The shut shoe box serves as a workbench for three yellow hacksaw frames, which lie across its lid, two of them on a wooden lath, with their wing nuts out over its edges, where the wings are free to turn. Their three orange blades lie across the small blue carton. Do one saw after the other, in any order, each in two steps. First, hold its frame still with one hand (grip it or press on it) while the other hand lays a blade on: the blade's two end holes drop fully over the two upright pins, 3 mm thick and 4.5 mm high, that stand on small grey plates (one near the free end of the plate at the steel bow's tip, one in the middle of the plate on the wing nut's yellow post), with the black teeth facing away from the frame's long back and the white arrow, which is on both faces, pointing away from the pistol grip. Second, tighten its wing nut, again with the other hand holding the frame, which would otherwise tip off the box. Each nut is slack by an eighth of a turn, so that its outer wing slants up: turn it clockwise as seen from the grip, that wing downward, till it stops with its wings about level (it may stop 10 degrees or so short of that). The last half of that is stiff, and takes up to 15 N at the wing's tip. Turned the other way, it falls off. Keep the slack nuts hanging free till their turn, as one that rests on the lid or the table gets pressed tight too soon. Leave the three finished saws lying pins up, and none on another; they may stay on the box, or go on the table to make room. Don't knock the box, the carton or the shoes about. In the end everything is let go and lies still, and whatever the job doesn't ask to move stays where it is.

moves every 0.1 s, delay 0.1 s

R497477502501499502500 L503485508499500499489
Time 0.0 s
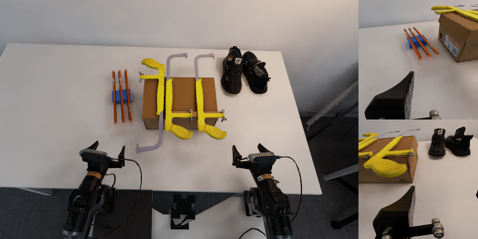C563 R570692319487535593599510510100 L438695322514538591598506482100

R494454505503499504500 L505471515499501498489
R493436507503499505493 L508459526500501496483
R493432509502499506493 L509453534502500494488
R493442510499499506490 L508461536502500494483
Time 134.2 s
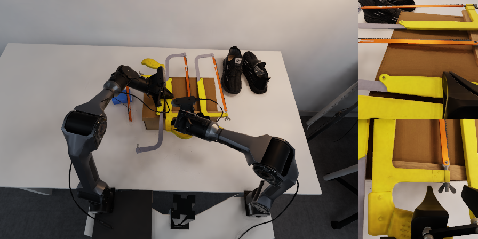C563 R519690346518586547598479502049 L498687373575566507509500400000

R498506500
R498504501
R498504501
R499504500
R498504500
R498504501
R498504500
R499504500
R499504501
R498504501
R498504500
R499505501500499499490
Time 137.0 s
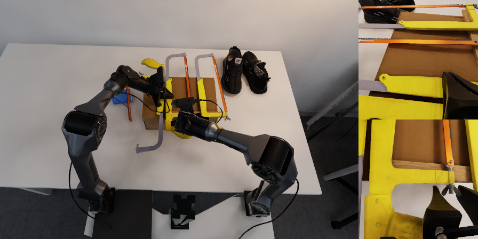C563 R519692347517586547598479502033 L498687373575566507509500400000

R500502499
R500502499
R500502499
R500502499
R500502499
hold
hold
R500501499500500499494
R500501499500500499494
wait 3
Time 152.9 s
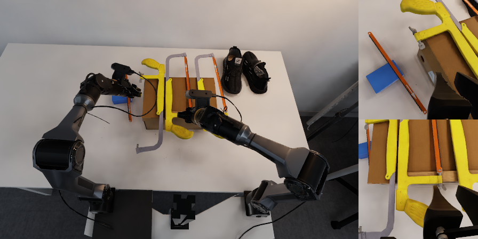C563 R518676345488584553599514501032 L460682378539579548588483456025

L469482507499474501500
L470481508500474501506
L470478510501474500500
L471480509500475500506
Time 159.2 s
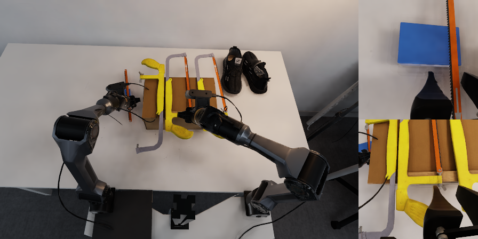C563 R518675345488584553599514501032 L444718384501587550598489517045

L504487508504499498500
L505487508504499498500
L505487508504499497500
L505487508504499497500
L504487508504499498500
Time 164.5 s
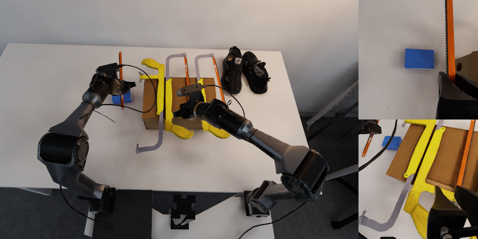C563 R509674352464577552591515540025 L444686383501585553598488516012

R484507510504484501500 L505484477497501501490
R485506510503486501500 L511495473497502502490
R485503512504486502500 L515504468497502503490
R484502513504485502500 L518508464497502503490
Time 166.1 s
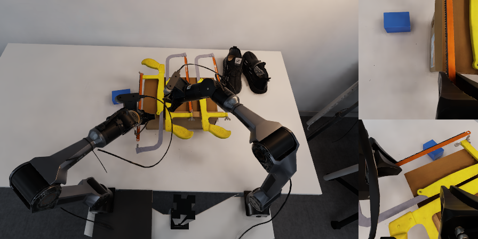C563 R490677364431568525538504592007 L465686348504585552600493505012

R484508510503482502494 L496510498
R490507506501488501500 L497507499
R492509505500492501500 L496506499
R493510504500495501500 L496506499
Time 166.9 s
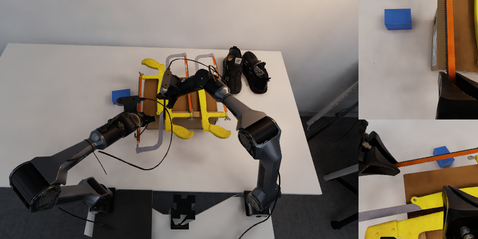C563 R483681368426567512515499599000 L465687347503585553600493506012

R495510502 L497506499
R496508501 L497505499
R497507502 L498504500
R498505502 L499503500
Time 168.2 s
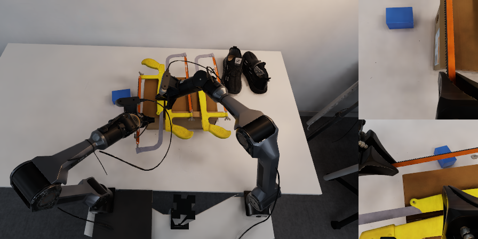C563 R482683369426566512515500599000 L464689347501585552600495506012

R500502500
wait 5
R501505500 L500502500
R501509500 L499504499
R501511501 L499505499
R501511501 L500505499500501499490
R501510501 L500505499
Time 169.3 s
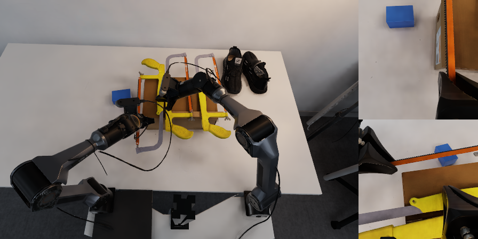C563 R482686369426566511515500599000 L464690347501586552600496506012

R501507501 L500504500
R501506501 L500503500
R501506501 L500502500
R501505501 L500503500
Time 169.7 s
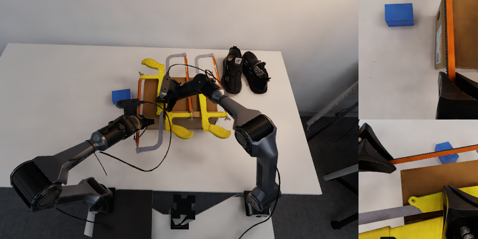C563 R482688369426566511515500599000 L464692347502586552600495505012

R501503500 L500503500
hold
R501502500
R502502500
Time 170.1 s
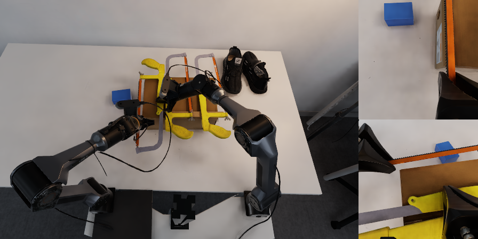C563 R482689369425566511515500599000 L464692346502586552600495505012

R502502500
R502502500
R502502500
R502502500
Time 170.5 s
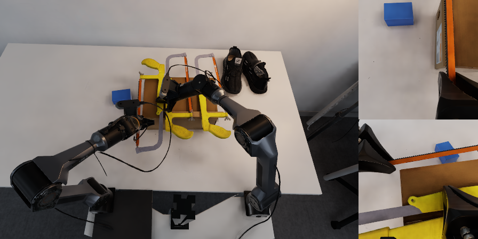C563 R482689369425565512515500599000 L464692347502585552600495505012

R502502500
R501501500
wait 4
R501502500
R501502500 L500501500
R501502500 L500502501
R501503500 L499502501
R501503500 L499502501
R501503500 L500502500
R501503500 L500502500
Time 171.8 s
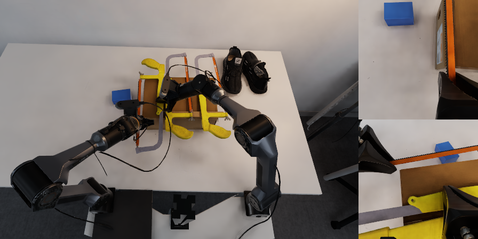C563 R482689369425565512515500599000 L463693347502585552600494505012

R501502500 L500503500
R501502500 L501503500
R501502500 L501503500
R501502500 L501502500
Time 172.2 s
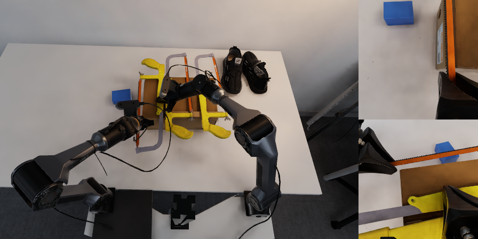C563 R482689369425565512515500599000 L463694347502585552600495505012

R501502500 L500502500
R501502500
R501502500
R501502500
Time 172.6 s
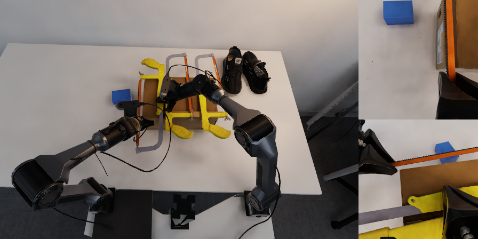C563 R482689369425565512515500599000 L463694347502585552600494505012

R501502500
R501502500
R501502500
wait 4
L500500500500500500514
R501502500 L500500500500500500513
R500503500 L500493501500500500510
R500503500 L500485501
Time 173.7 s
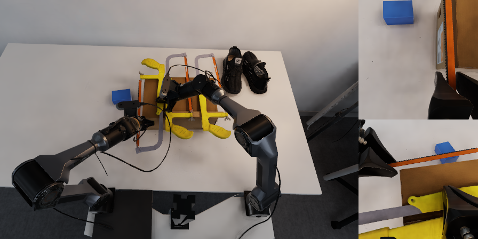C563 R482689369425565512515500599000 L463694347502585552600495505023

R500502500 L499476512
R500503500 L496470522
R500503500 L492476532499501501507
R500502500 L491486537499502502507
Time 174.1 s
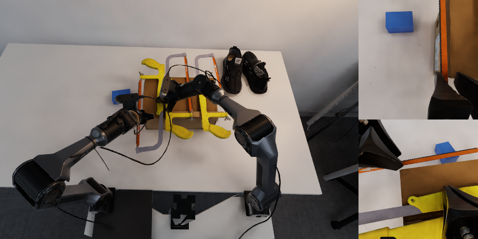C563 R482689369425565512515500599000 L463688352502585553600494505025

R500502500 L489493539498502502500
R500503500 L494496526
R500503500 L497494528499502500505
R500503500 L500493534500502500505
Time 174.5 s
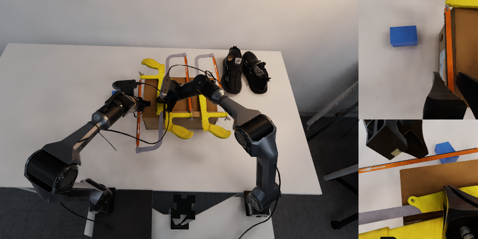C563 R482689369425565512515500599000 L460686364500586551600497505031

R500503500 L499492542
R500503500 L500494529
R500502500 L502494528
R500502500 L504493532499501500500
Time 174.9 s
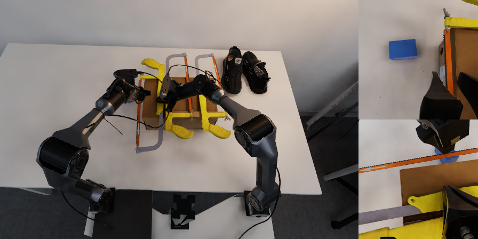C563 R482689369425565512515500599000 L459685375500586551600497503034

R501502500 L506492539
R500502500 L504494527498502500500
R500502500 L504494527
R500502500 L505494531498502501500
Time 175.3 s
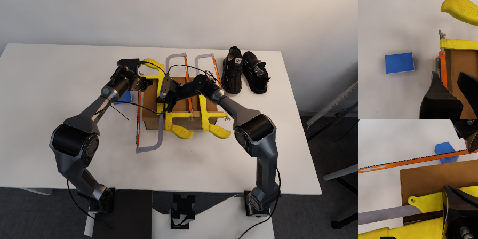C563 R482689369425565512515500599000 L461684387501586551600498502034

R500502500 L506493536
R500502500 L505494526
L505495522498501500505
R500502500 L505495520498501500505
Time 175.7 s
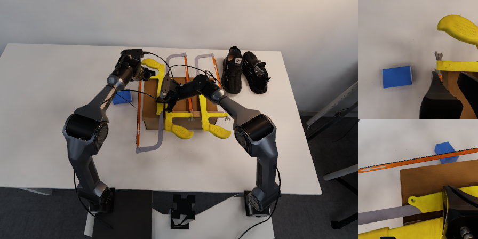C563 R482689369425565512515500599000 L463683398500586551600499501035

L505496519
L504496515
L503496512
L503496508
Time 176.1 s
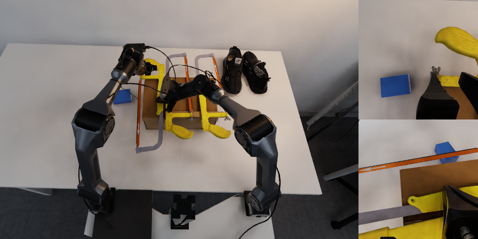C563 R482689369425565512515500599000 L464683405500587550600500501038

L503497506
L503499505
L503500505499502500500
L503501505
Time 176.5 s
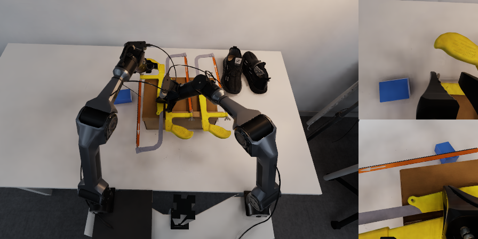C563 R482689369425565512515500599000 L465684408500587549600500501038

L503500505
L503498502
L502497500
L502495498
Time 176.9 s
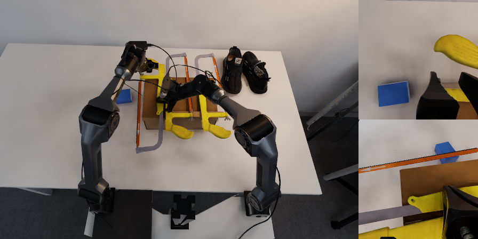C563 R482689369425565512515500599000 L465685410499587549600501500038

L502495498
L502495498
L502495498
L502495498
L502496498
L501497499
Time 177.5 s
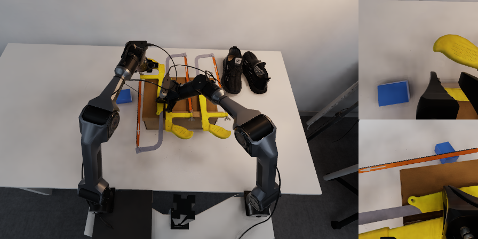C563 R482689369425565512515500599000 L465685410500587549600500499038

L500497499
L500497500
L500497500
L500497500
hold
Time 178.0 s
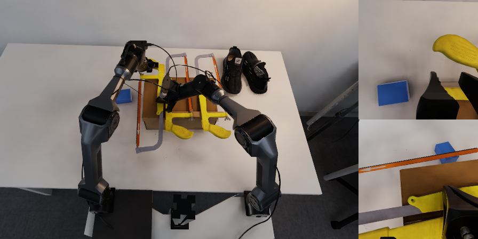C563 R482689369425565512515500599000 L465685410500587549600500499038

hold
L502502500
L504505500
L504505500
L502507500
L502508501
L502508501
L501506502
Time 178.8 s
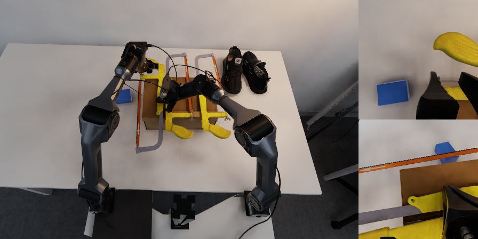C563 R482689369425565512515500599000 L465686409500588548600500499038

L500506502
L500506502
L500506502
L500506502
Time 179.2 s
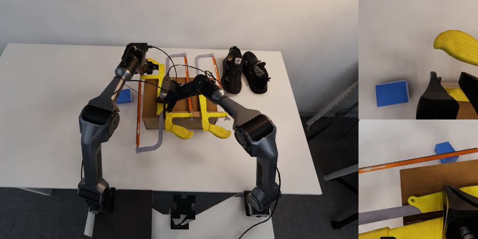C563 R482689369425565512515500599000 L465688409500588548600500498038

L500504502
L500503502
L500502501
hold
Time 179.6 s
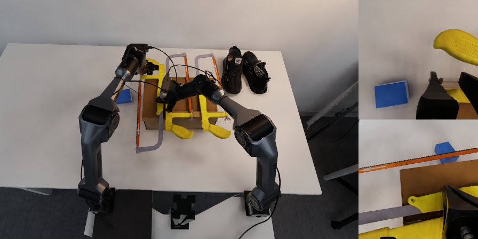C563 R482689369425565512515500599000 L466688409501588548600500498038

hold
hold
hold
hold
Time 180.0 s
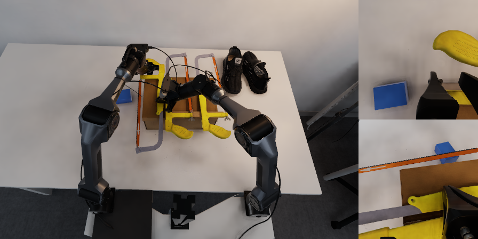C563 R482689369425565512515500599000 L466689410501587549600500498038

hold
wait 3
L497496499
L495491498499499501500
L493492498499499501506
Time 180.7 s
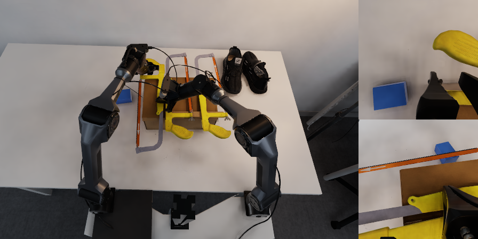C563 R482689369425565512515500599000 L466689410501587549600499499038

L492492499500499501506
L492494500500500500509
L494496502501500500507
L497499502499501503500
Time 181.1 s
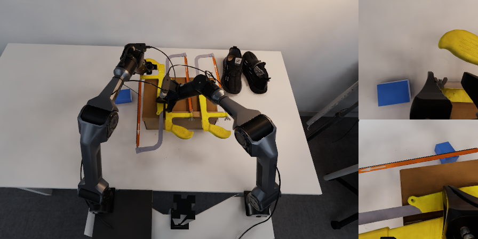C563 R482689369425565512515500599000 L463688409500588548600500501047

L500501503498501505500
L501503504497501506500
L502506505497501507500
L504508505496501507500
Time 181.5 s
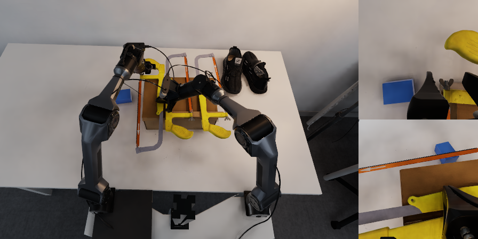C563 R482689369425565512515500599000 L461689410495589545600504502049

L504508505496501508500
L504505504498501505500
L504503502499502503500
L504500502
